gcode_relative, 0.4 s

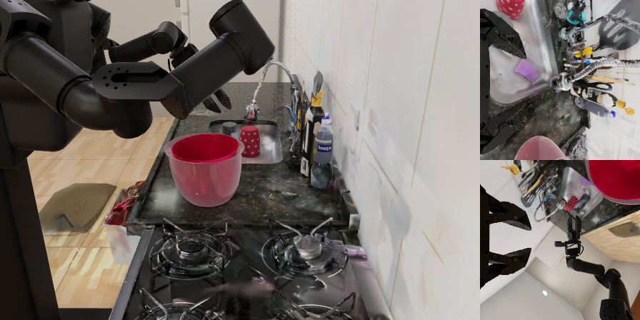R 435 105 528, -9 97 -21, -60 12 79, 41. L 403 391 253, 61 -34 -72, -34 -93 16, 92. Camera 457 -1094 747, -1 91 -41, 100 1 0

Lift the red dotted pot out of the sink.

T1 G91 G1 X-3.3 Y3.5 Z-0.3 A-0.1 B2.0 C-0.3 S39.7
T2 G91 G1 X1.9 Y18.6 Z-7.8 A0.3 B0.5 C4.3 S93.6
